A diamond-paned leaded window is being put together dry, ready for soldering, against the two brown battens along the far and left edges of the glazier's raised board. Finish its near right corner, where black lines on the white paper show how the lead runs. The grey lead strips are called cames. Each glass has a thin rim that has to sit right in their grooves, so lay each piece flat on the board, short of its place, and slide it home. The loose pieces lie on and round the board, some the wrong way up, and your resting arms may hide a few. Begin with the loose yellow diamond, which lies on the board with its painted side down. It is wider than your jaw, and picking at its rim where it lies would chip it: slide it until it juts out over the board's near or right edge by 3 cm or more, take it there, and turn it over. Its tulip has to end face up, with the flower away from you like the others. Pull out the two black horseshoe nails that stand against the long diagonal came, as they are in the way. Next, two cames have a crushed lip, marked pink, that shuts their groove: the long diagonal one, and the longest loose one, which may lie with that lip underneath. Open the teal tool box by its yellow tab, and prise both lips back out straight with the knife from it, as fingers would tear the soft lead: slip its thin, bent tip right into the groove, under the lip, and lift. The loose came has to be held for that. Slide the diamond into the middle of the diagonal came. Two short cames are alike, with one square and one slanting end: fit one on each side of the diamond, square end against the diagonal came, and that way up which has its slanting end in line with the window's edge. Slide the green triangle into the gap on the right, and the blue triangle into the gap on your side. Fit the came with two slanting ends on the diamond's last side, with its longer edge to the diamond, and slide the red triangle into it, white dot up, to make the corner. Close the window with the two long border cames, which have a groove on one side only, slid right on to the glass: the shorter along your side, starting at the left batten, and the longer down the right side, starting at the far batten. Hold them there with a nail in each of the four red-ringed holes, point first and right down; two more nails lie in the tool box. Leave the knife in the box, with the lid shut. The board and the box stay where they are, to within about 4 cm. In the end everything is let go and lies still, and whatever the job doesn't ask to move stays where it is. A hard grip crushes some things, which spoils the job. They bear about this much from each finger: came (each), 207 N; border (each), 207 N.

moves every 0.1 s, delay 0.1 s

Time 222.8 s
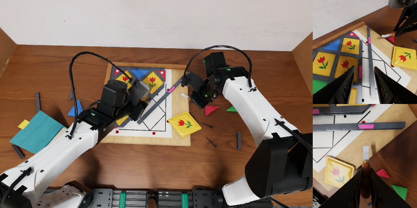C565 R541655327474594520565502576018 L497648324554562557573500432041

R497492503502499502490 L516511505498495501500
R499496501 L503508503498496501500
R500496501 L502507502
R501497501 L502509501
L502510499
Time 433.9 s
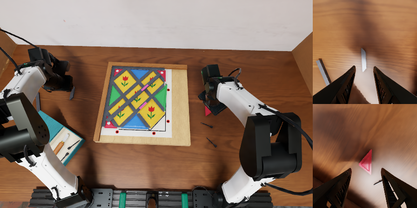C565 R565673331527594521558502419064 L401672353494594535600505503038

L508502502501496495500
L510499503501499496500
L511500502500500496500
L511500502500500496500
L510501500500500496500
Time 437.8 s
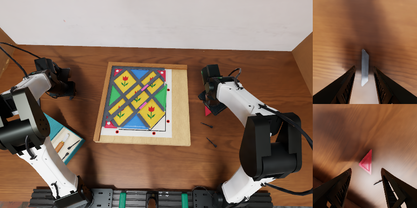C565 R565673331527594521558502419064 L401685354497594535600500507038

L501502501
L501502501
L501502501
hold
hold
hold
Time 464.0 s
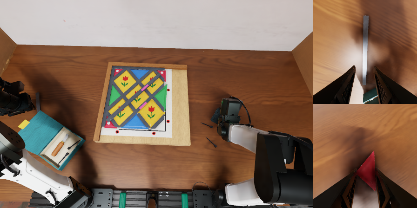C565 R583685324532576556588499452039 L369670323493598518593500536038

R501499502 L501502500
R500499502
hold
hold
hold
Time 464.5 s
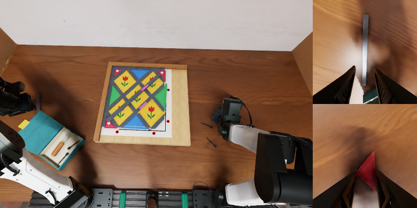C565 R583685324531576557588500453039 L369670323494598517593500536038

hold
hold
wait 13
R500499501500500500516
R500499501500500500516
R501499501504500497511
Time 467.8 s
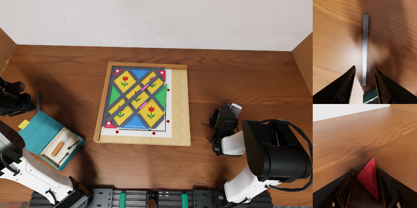C565 R584685326539552576589501453054 L369670323494598517593500536038

R500502497
R500502498
R500502499
R500502499
hold
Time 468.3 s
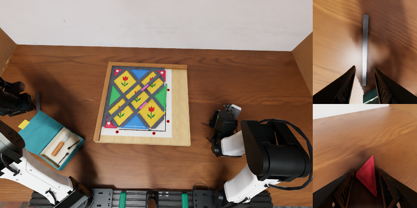C565 R584685325540552575588500453054 L369670323494598517593500536038

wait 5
R500501499499500500495
R500501499499500500495
R500501499500500500495
R501501499500500500495
R501501499499500500495
R500501499499500500495
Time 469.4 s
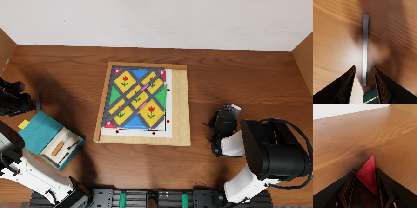C565 R584685325540552575588500453046 L369670323494598517593500536038

R499501500499500500495
R500501500499500500495
R500501499500500500495
R501501500500500500495
R500501499499500500495
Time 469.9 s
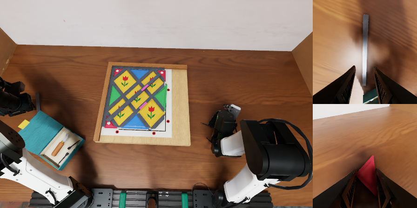C565 R583685325540552576588500453040 L369670323494598517593500536038

R500485499501500500495
R500469500503500500508
R499454502502499504500
R498442508502499508500
R497436519500500515500
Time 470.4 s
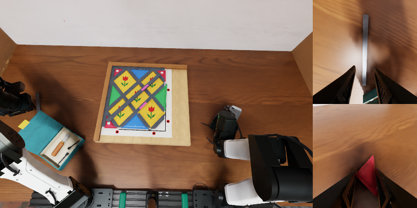C565 R583684318539563567589495454040 L369670323494598517593500536038

R496434527500501520500
R494444527498503524500
R492453525497504526500
R492459524496506527500
R492465524495507528500
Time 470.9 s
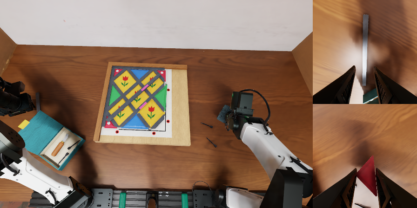C565 R582670318523586546587504450040 L369670323494598517593500536038

R491470522494509528500
R491470521494510527500
R491471521494512527500
R493471521494513526500
R493473521493515526500
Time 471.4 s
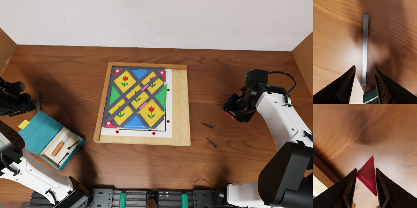C565 R579663317496598519576515437040 L369670323494598517593500536038

R493474520493516526500
R493475520493517525500
R494476519493518524500
R494478519493519524500
R494479519493520524500
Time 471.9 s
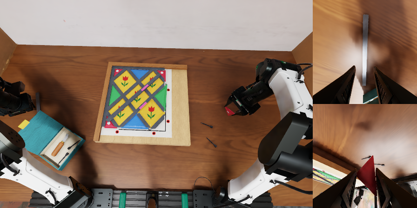C565 R576657318467595497556517419040 L369670323494598517593500536038

R494486518494522523500
R494493518494523523500
R495512516491523522500
R495529517489522522500
R496537515490519518500
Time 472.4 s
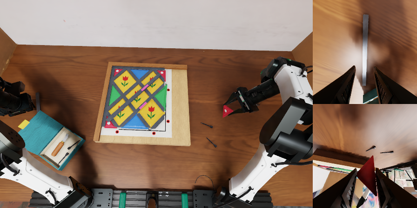C565 R574659319441580490530510405040 L369670323494598517593500536038

R497537514491517515500
R498526511496512510500
R500519511500509506500
R506511511503507501500
R511508511504506497500
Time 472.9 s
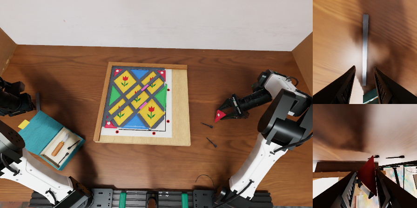C565 R573674321429569488516500401040 L369670323494598517593500536038

R517508510504505494500
R520509508504504491500
R523514507504503486500
R527518508505502480500
R530523508506500475500
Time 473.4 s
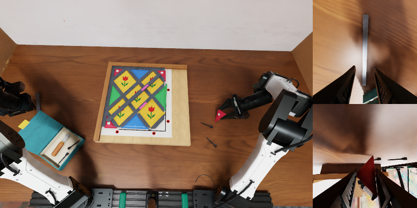C565 R575675322431572492511499401040 L369670323494598517593500536038

R530528508506499474500
R521523504503499481500
R511510498499500489500
R507500502500500493500
R505497507502500495500
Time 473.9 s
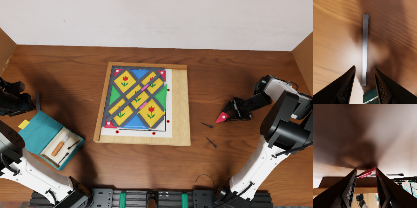C565 R582684322447584494511500401040 L369670323494598517593500536038

R505496508503500495500
R505497508503500495500
R505497508503500495500
R505496507503500495500
R505496507503500496500
R505497506503500497500
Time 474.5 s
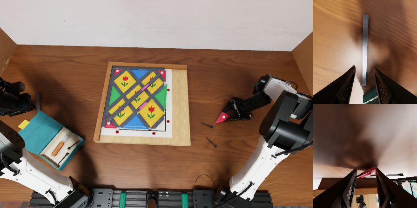C565 R582684322449586494512499401040 L369670323494598517593500536038

R504497506503500499500
R503497505503500499500
R503497504
R502497503
R501496502
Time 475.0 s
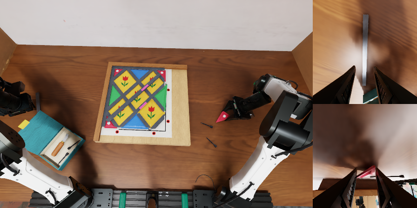C565 R583684323451587495512501401040 L369670323494598517593500536038

R500497502
R500497502501500501519
R499497501501500501519
R499482501504500499510
R498468500508500498500
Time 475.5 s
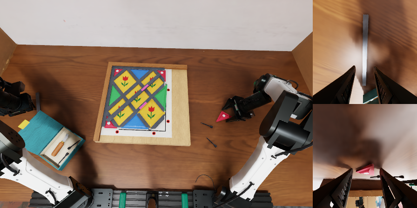C565 R583684324452588496512502401058 L369670323494598517593500536038

R498471500507500498500
R496484496
R494494491495499491500
R493492490491498480500
R494489490492499469505
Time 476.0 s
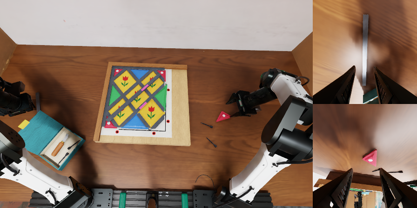C565 R584674326460592503514509401058 L369670323494598517593500536038

R497489490494500464505
R503499488496504462500
R507508486497507461500
R508514484500509461500
R509515484503510461500
